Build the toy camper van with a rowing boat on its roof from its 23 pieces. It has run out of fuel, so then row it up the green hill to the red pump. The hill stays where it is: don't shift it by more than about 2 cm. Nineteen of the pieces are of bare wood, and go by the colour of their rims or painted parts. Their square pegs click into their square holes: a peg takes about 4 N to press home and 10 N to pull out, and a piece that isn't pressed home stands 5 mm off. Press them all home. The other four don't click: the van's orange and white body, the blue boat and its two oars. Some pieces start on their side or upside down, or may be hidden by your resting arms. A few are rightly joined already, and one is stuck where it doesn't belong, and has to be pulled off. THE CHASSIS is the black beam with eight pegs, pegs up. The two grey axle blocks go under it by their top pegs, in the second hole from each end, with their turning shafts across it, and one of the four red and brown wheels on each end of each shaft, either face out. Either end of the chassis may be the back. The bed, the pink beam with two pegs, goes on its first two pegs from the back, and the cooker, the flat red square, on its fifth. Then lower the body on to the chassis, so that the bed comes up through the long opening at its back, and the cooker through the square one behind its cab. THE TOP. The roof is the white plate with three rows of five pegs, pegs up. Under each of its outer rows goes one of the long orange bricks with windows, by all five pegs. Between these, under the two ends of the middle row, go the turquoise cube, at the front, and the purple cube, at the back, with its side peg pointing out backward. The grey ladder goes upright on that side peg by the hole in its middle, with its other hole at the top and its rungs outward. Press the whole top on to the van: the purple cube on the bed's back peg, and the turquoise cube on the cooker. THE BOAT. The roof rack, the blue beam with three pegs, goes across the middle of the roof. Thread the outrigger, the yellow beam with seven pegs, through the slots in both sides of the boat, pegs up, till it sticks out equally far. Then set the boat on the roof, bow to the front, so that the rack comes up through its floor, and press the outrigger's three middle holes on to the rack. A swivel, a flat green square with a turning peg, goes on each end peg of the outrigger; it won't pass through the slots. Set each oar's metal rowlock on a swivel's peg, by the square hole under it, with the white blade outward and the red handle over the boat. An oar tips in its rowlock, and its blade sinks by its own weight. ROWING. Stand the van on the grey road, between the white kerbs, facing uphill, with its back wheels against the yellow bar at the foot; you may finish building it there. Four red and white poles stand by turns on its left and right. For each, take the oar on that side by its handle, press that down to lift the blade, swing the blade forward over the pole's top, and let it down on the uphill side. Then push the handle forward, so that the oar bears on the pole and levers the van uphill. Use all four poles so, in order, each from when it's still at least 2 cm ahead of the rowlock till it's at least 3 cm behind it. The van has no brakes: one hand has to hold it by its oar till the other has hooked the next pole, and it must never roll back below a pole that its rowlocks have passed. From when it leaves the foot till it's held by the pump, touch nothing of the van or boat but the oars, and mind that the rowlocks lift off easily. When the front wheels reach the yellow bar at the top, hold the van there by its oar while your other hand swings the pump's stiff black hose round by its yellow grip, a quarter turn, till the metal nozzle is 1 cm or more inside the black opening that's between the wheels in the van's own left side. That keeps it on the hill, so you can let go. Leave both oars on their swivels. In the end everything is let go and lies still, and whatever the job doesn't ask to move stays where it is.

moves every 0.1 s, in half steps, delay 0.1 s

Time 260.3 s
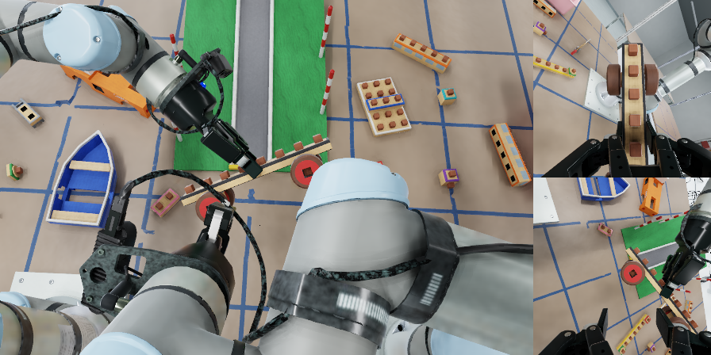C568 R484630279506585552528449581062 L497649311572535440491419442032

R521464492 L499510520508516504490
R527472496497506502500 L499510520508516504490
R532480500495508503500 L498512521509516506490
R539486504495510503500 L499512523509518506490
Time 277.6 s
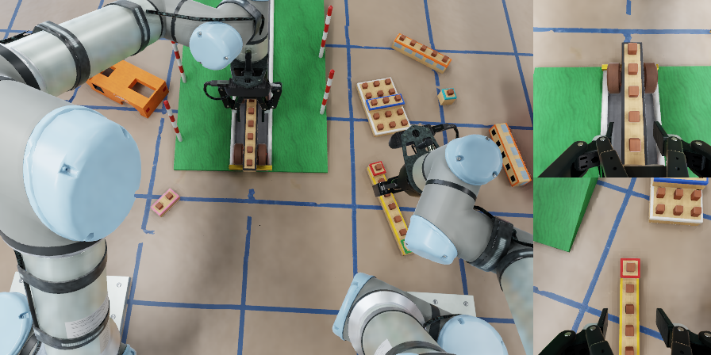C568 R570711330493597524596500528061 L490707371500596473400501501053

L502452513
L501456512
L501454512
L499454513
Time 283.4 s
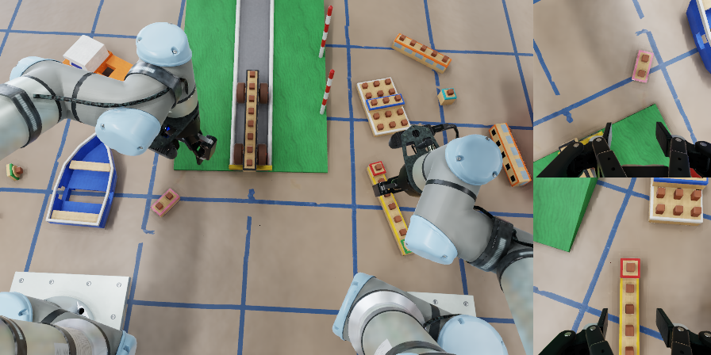C568 R570711330493597524596500528061 L457697341496600492411500546059

L469514470503512498500
L472516471503512498500
L472518471503510498500
L471520469503512498500
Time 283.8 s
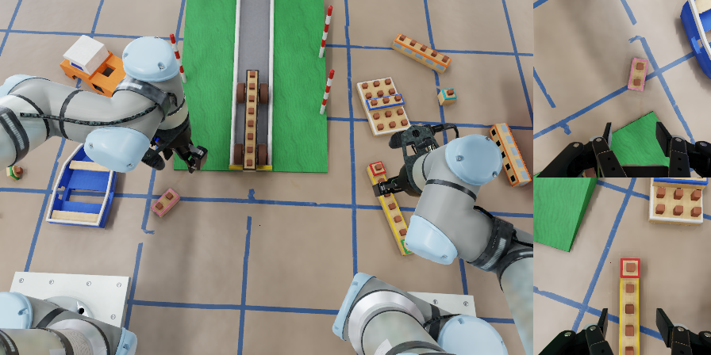C568 R570711330493597524596500528061 L453699337497600494414500550059

L470520467503512498500
L469522466503512498500
L469522466503512498500
L470522467503512498500
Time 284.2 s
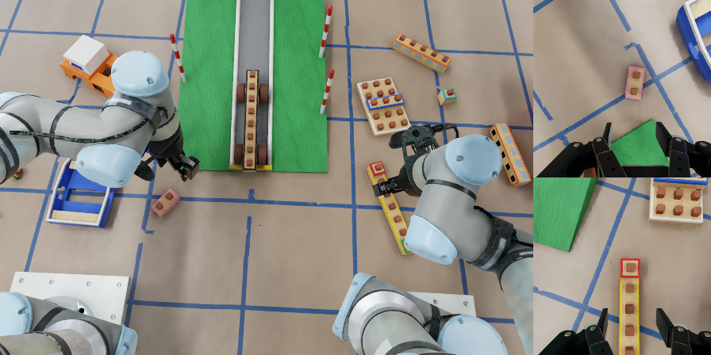C568 R570711330493597524596500528061 L450701334497600496416500555059

L473518472503510498500
L476518476503510498500
L480520478503508498500
L481520479503508498500
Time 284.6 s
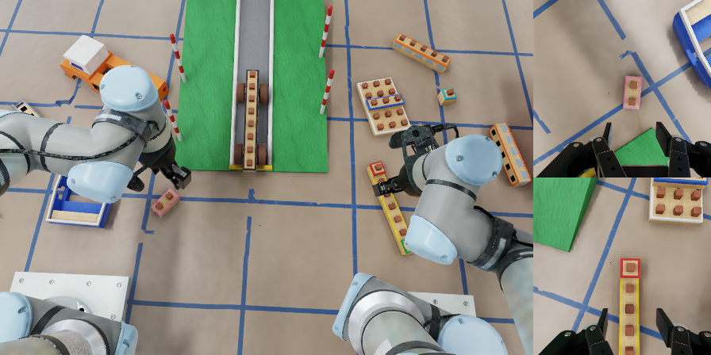C568 R570711330493597524596500528061 L446703330498600498419500558059

L482520481503508498500
L483520483502508499500
L486518483502506499500
L487518485502506499500
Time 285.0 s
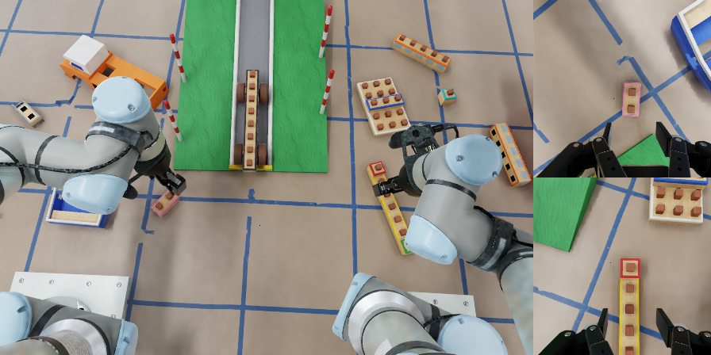C568 R570711330493597524596500528061 L444705328499600499421500561059

L488516486
L489514488
L490512490501504497500
L490512490
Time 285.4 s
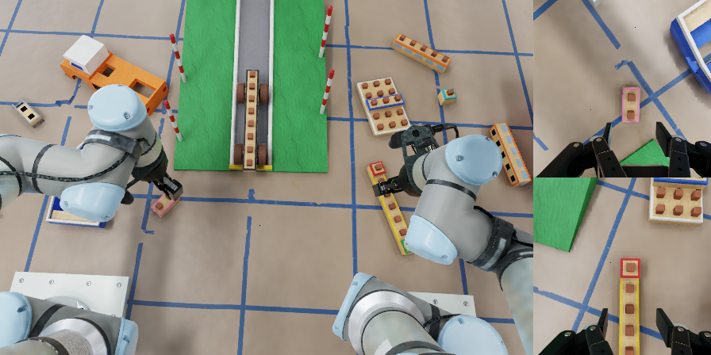C568 R570711330493597524596500528061 L443707326499600500422500563059

L494510492
L495510493
L497510495
L497510495
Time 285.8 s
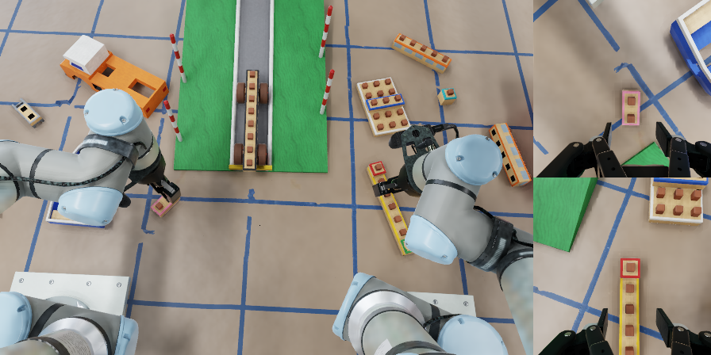C568 R570711330493597524596500528061 L442708326500600500423500563059

L497510495500502500500
L498510497
L498510497
L498512497
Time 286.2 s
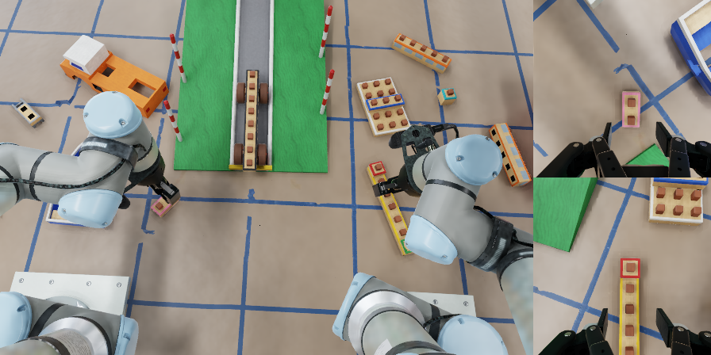C568 R570711330493597524596500528061 L442708325500600500423500564059

L497512495
L497512495
L497512495
L498512497
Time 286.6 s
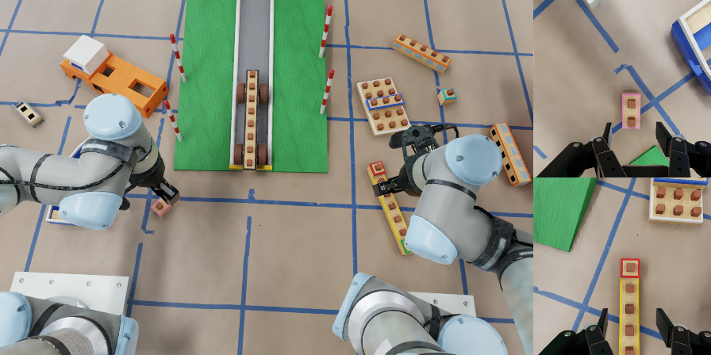C568 R570711330493597524596500528061 L442709325500600500423500564059

L498512497
L498512497
L498510497
L498508497
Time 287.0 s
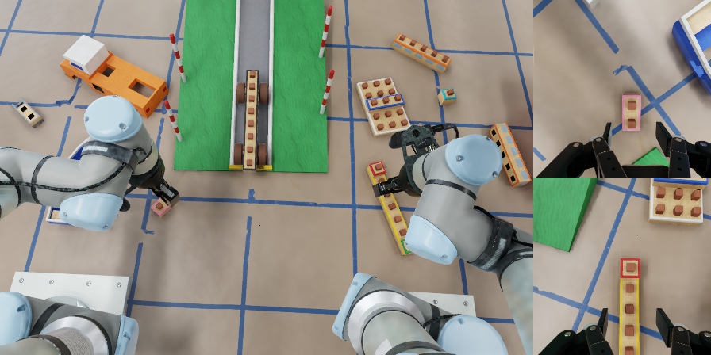C568 R570711330493597524596500528061 L441710325500600500423500564059

L498506497
L499504498
hold
hold
